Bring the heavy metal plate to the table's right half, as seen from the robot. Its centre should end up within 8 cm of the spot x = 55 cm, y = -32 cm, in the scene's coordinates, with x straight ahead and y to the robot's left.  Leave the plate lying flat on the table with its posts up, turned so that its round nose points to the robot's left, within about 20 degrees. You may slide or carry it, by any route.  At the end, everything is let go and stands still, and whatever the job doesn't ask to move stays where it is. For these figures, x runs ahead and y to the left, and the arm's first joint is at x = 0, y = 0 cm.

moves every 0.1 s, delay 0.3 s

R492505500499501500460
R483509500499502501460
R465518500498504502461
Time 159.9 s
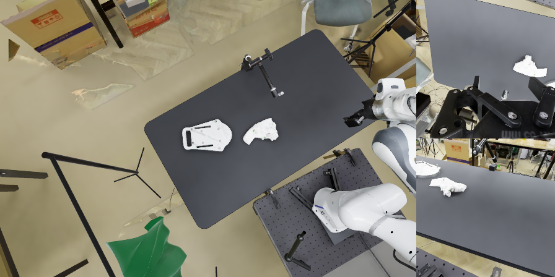C577 R635714322505596526427522435083e671663192

R449525500497506503471
R433534501496508504481
R424539501496509505491
R419542502495510505500
R417542502495510506500
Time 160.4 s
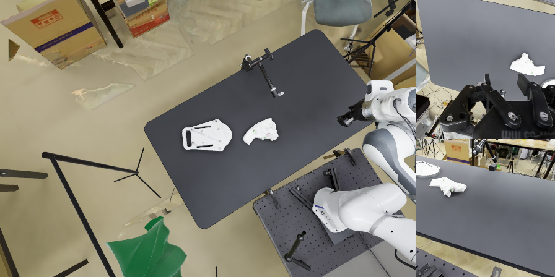C577 R624720321505597524424519437041e669660196

R416541503495511506500
R416540504495511506500
R415538505494511506500
R413536505494511506500
R411536506494511506500
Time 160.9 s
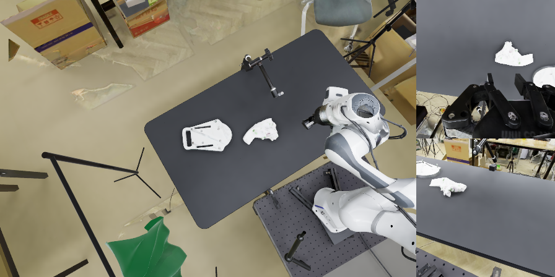C577 R594737321501598520417512446041e660653210

R409536506494511506500
R408536506494511506500
R407537506495510506500
R407537506495510507500
R407537507495510506500
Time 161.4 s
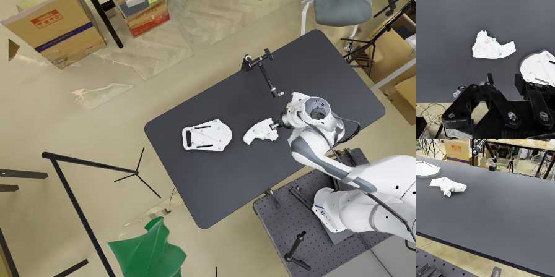C577 R565750320497599516410504456041e646650228

R409537508496510506500
R409538509497510505500
R408539509497510505500
R408539509497510505500
R407540510498509505500
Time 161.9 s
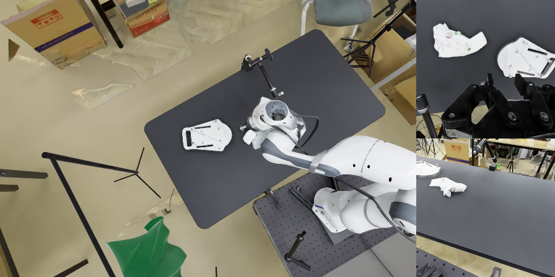C577 R534764320490599511406494467041e629654249

R407541510498509505500
R408542511499509505500
R408544512499509505500
R409547513500509505500
R410549513500509505500
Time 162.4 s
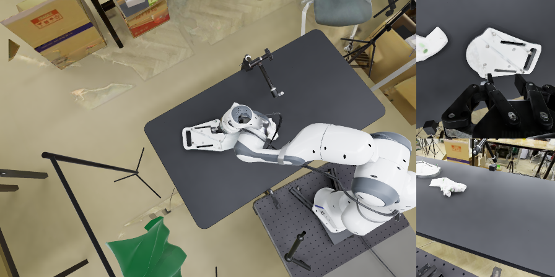C577 R503778319485598509403487477041e611667264

R417550513500508504500
R424551513501508504500
R440548514501506502500
R453545513502504501500
R468535513502502500500
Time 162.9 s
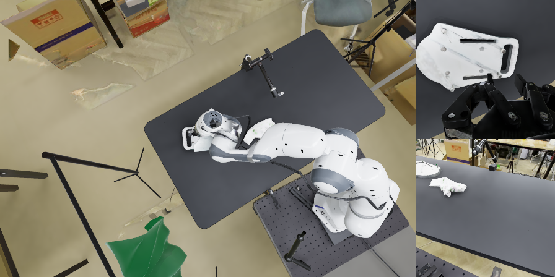C577 R475795319479597508403480487041e592688272

R479525512502502499500
R487513511502501499500
R492504510503501499500
R494499508503501499500
R496497506502501498500
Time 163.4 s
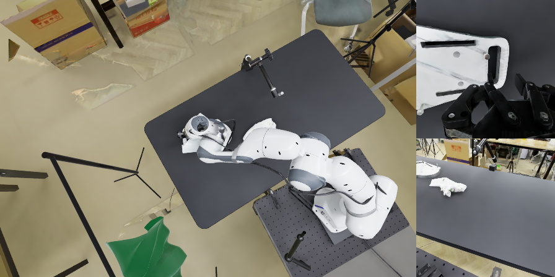C577 R464810320477597508403478489041e583705273

R497498505502501498500
R498499505502501498500
R498500505
R498500505
R498500505
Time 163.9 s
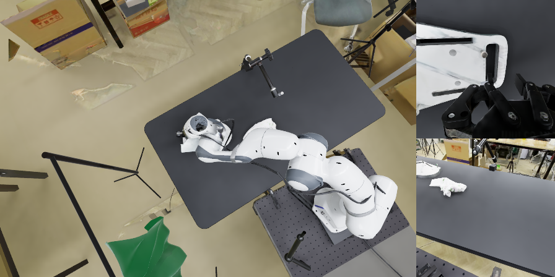C577 R463809321477597508403478489041e582707273

R498500505
R498500505
R498500505
R498500504
R499500504
R499500504
R499500504
R499500503
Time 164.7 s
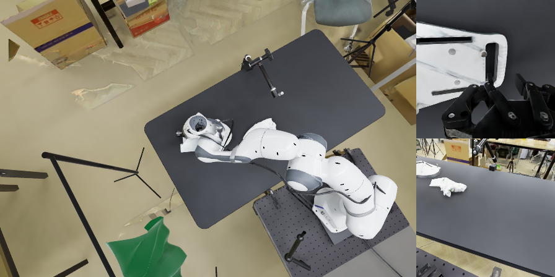C577 R463809322478597509403479489041e582708273

R499500503
R499500503
R499500503
R500500503
R500499503
R499499503
R499500503
R499500502
R500500502
R500500502
R500500502
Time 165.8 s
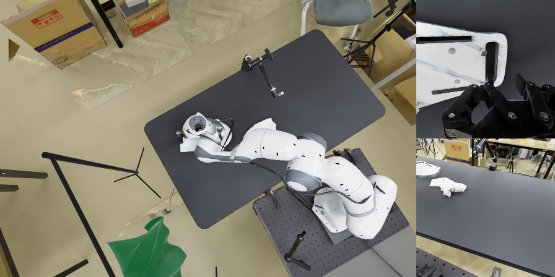C577 R463809322478597509403479490041e582709273

R499502500
R498504498
R498505497501500499500
R497506497501499499500
R496506497
R496505498501499499500
R497506499
R497507500500499498500
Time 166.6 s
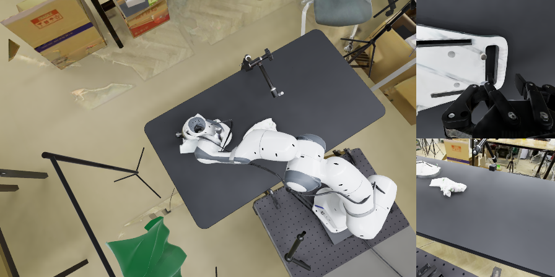C577 R463811320479597509403480489041e581710272

R497507501
R496508502
R496509502
R496508502
R496508502
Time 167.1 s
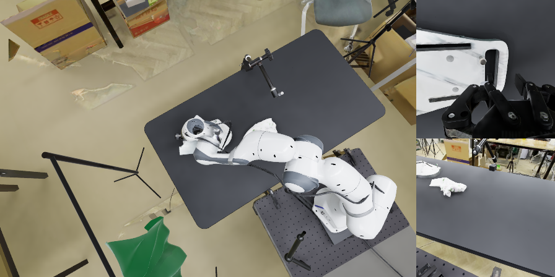C577 R462814319480598509402481489041e580712272

R496508503
R496507503
R497508503
R497508503
R497507503
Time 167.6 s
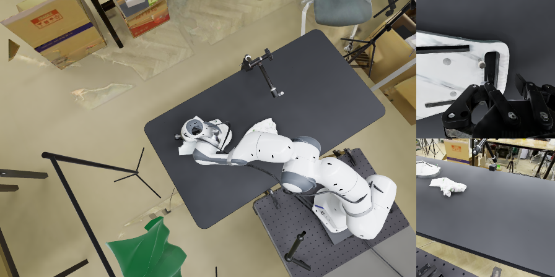C577 R461817319480598508402481489041e579715272

R496508503
R496508503
R496507503
R497508504
R497508504
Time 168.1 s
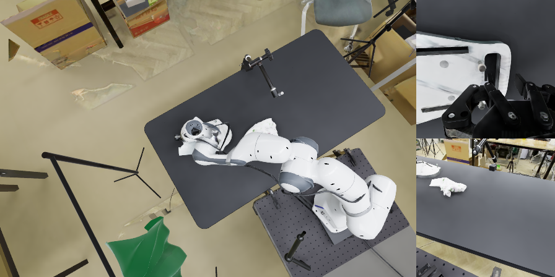C577 R461820319480598508402481489041e579719272

R497507504
R497507503
R497507503
R498505503
R498502503
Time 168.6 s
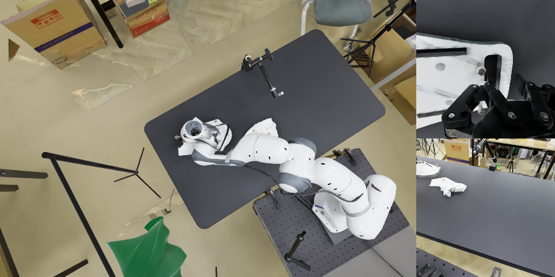C577 R460823319480598508402481489041e578722271

R498500503
R499499503
R499499503
R499500502
R499500502
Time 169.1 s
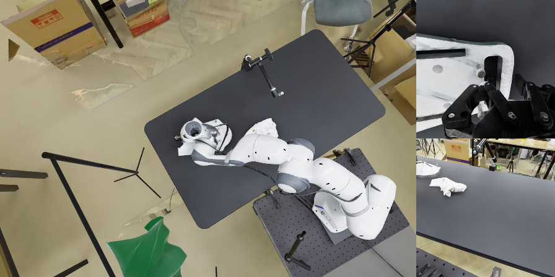C577 R460824320480598509402481490041e578724271

R499500502
R500500502
R500500502
R500500502
R500500502
R500500502
R500500502
R499499502
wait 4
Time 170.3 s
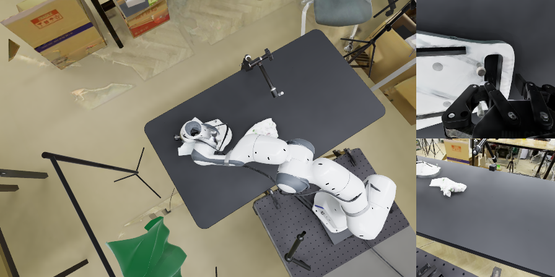C577 R460824320481598509402482488041e578724271

hold
hold
hold
hold
hold
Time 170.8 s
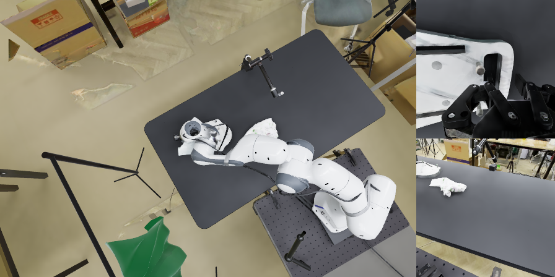C577 R459824320481598509402482488041e577725271

R500500499500500500460
R501500499500500500460
R501500499500500500461
R501500500500500500471
R501501500500500500476
R501501500500500500476
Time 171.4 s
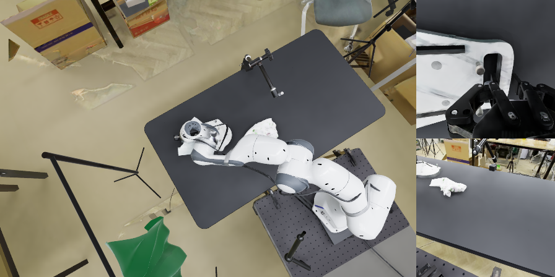C577 R459824320480598509402482488023e577724271

R501500500500500500476
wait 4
R503501497
R505501495500501500490
R509501489499502499490
R514501483499502498490
R519501477498503496490
R523502472497504495490
R526502469496505493490
R528503467495505492490
R530503466494506491490
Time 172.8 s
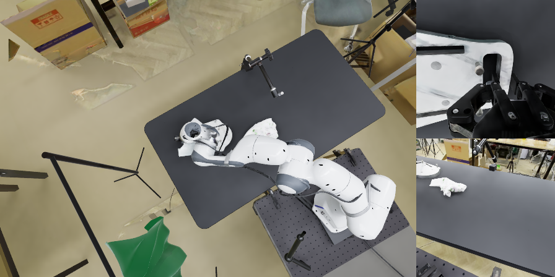C577 R460824318482598510402483487023e577722270

R532504466493506490490
R533504465493507489490
R534505464492507489490
R533505465492507489490
R531505467492507490490
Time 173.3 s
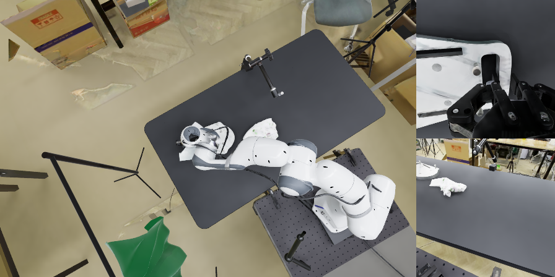C577 R464824312488599508401489488023e577717269

R528506470493506491490
R525506472493506492490
R522506476494506494490
R520506478495505495490
R519506479495505495490
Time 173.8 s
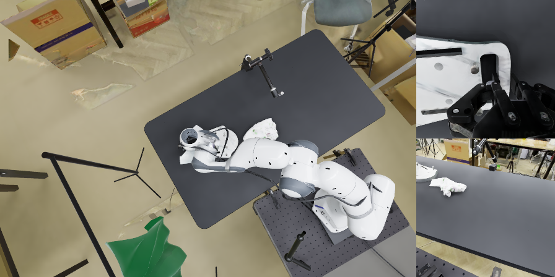C577 R469824307496600505401496490022e577714268

R519506480495505496490
R519506480495505496490
R518506480495505496490
R518506480495505496490
R518506481495505496490
R518506481495505496490
R514506484495505496519
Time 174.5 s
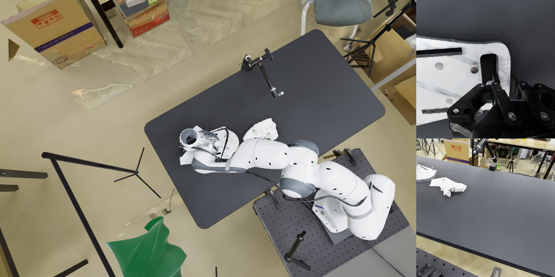C577 R470824306496600504400497491022e577714267

R511506487495505496519
R509506490495505496519
R503504495496504498512
R498502499497504499500
R496502502498503499500
R495501503498503499500
